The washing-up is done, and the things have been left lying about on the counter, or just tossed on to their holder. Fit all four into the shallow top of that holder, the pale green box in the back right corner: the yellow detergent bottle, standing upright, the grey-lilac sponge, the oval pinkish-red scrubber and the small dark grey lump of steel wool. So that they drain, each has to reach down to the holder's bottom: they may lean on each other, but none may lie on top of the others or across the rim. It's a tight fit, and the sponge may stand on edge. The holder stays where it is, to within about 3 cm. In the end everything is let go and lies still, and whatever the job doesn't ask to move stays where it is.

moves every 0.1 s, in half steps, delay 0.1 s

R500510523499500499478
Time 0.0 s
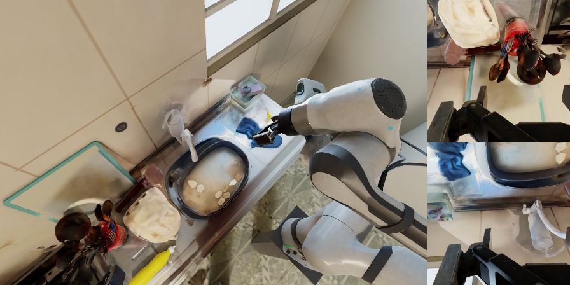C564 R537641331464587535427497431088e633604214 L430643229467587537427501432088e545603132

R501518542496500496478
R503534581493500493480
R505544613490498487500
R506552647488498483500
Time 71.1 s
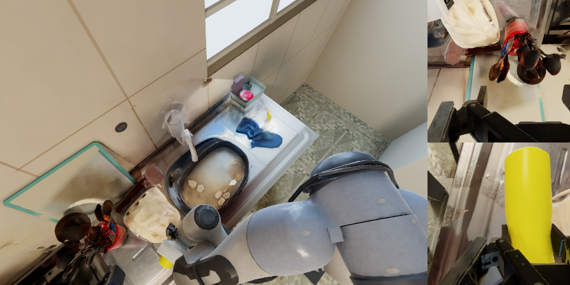C564 R470724255465593486415475545051e562581256 L430643229467587537427501432088e545603132

R630444639537460516490
R623444643537458516490
R612444652539460518490
R604444655537460519490
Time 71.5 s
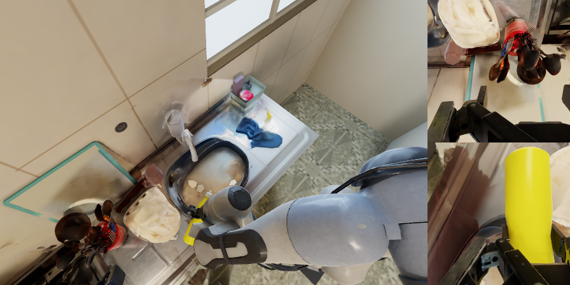C564 R488719277461592496410463522051e578577256 L430643229467587537427501432088e545603132

R591446659537460519490
R580446662536460518490
R566448666534460519490
R554448666534460519490
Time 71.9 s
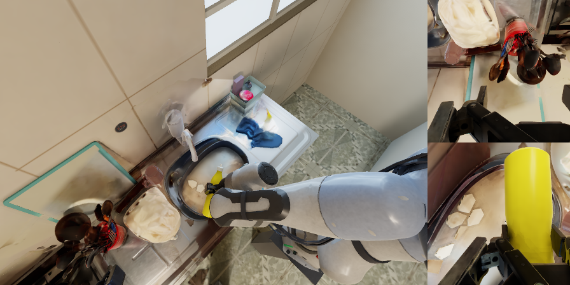C564 R501713303455589506411455497051e590576258 L430643229467587537427501432088e545603132

R540448669534458519490
R528446673536460520490
R515444681537460522490
R514446688537460522490
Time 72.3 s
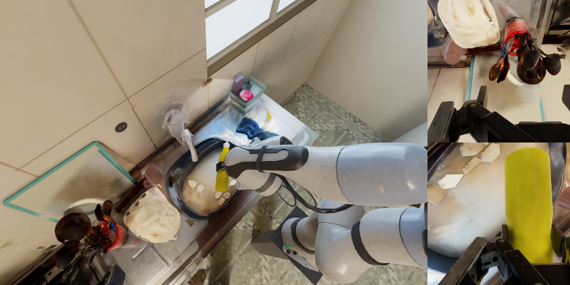C564 R509708327447584511417451472051e595576261 L430643229467587537427501432088e545603132

R518452692537460519490
R522460696538462515490
R532466697540462513490
R538470697540460511490
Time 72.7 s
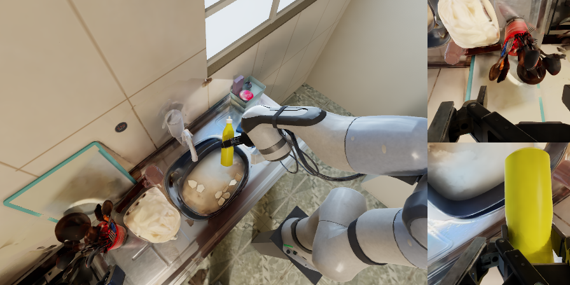C564 R514701352436575515430450449051e592577267 L430643229467587537427501432088e545603132

R548472696541460509490
R555472694541460509490
R563472691540460508490
R569472688540460508490
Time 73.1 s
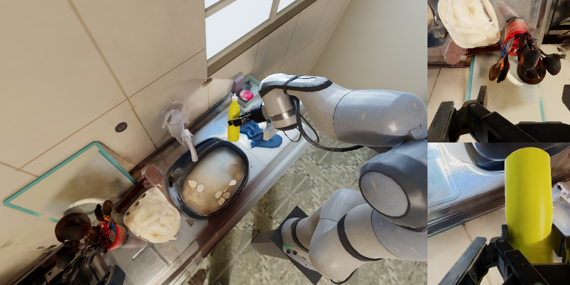C564 R522695379427566517444457429051e583579278 L430643229467587537427501432088e545603132

R577474685538458506490
R581478681538458506490
R587480678537458508490
R588482676537458508490
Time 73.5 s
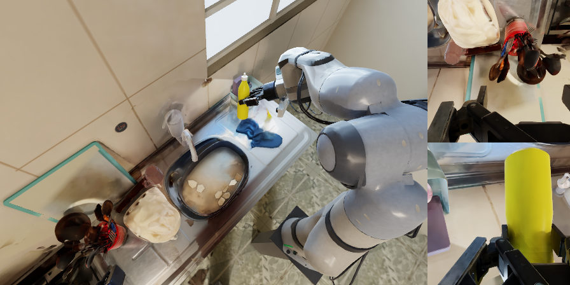C564 R532690400421560516458468415051e576585291 L430643229467587537427501432088e545603132

R588482676537458511490
R586480676537460511490
R577484663533462512490
R569488647530464512490
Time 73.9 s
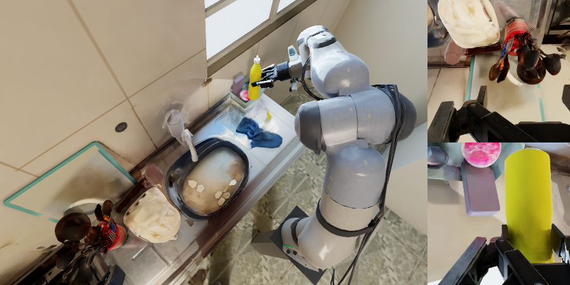C564 R548685426416553511477485404051e576600313 L430643229467587537427501432088e545603132

R550510612527466512490
R534530583526468511490
R517538549521474509490
R505536527517478508490
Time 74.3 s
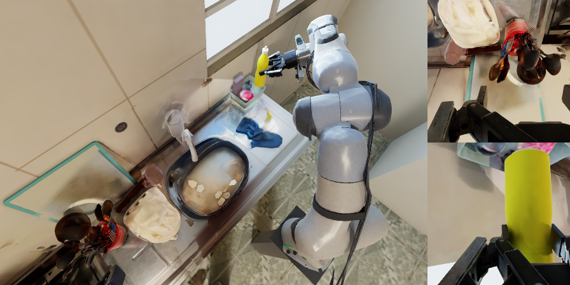C564 R555687440413549506491497400051e582615327 L430643229467587537427501432088e545603132

R500518514511486508490
R500502508507490507490
R504490507504494507490
R507486504503496508490
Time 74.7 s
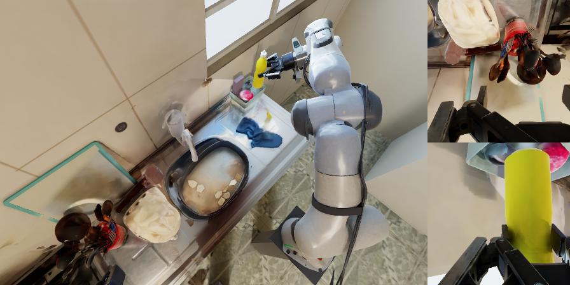C564 R554691441413549504496500400051e583620330 L430643229467587537427501432088e545603132

R511488503503496508490
R510490501502496507490
R511494503502496507490
R507498504
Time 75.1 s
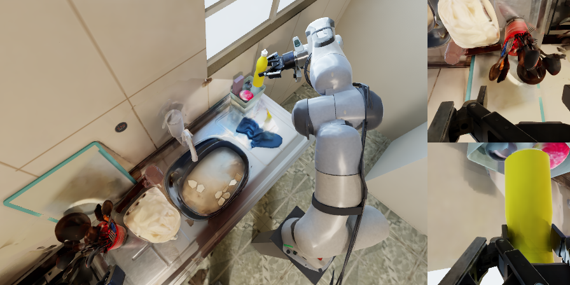C564 R555690441412547503497501400051e584621330 L430643229467587537427501432088e545603132

R502502504
R496504502
R494502500
R493500499
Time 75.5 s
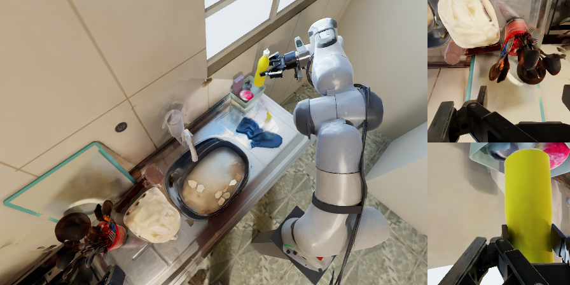C564 R555690442411545502498501400051e586623331 L430643229467587537427501432088e545603132

hold
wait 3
R500518497
R503536497499502501490
R503552497
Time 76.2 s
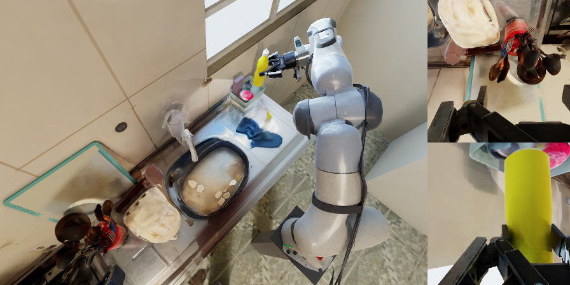C564 R555691442411545502498501400051e586624332 L430643229467587537427501432088e545603132

R501558499
R503554500
R501536501
R503524503
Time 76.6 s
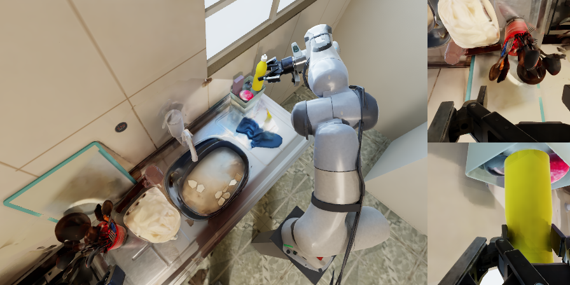C564 R555699441411545501499500400051e586626333 L430643229467587537427501432088e545603132

R504516504
R506516506
R506520506
R504522504
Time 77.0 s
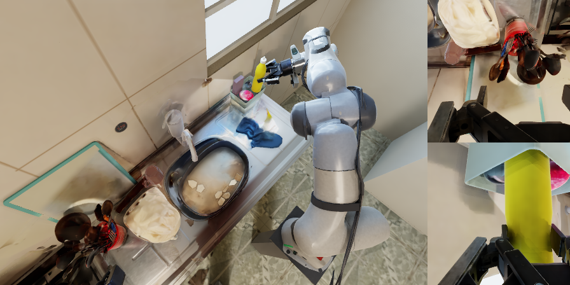C564 R555701441411545501499500400051e585627333 L430643229467587537427501432088e545603132

R504524504
R504518504
R506512506
R506506506
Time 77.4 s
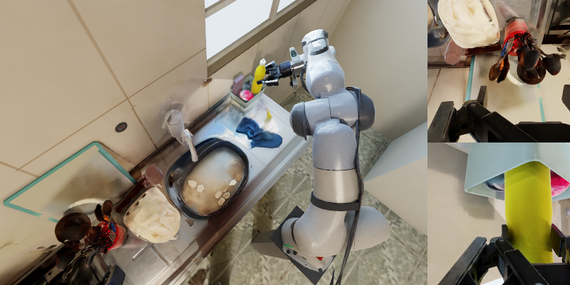C564 R554703441411545501499500400051e586628334 L430643229467587537427501432088e545603132

R506502506
R506502506
R506502506
R504502504
R504502501
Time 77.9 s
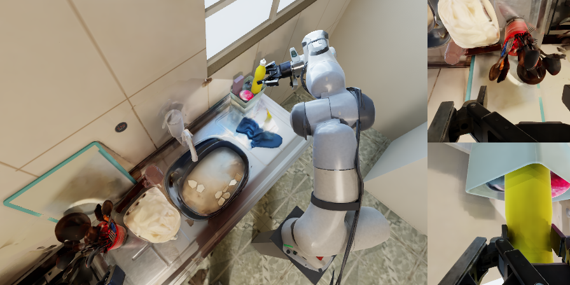C564 R555703441410544502498500400051e586629334 L430643229467587537427501432088e545603132

hold
hold
hold
hold
R500502500501500499528
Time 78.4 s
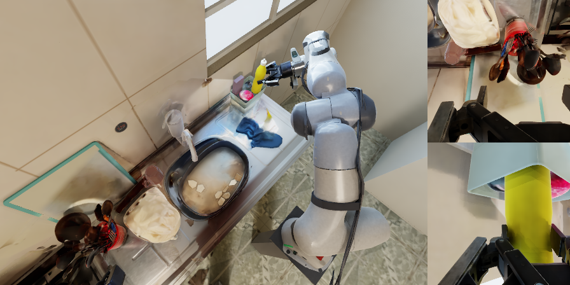C564 R555703442410544503497501400051e586629334 L430643229467587537427501432088e545603132

R500502500501500499528
R500502500501500499528
R500502497499500499517
R498504496499500499505
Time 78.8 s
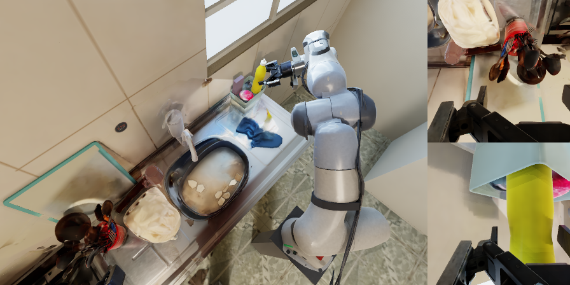C564 R555703442410544503497502400079e586628334 L430643229467587537427501432088e545603132

R498506496
R498506496
R500506494
R500506494
R500506494
R498504496
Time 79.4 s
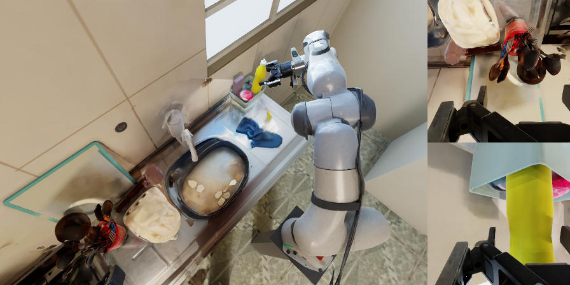C564 R555704442410544503497501400079e586628334 L430643229467587537427501432088e545603132

hold
R511492497
R524484498
R547470498
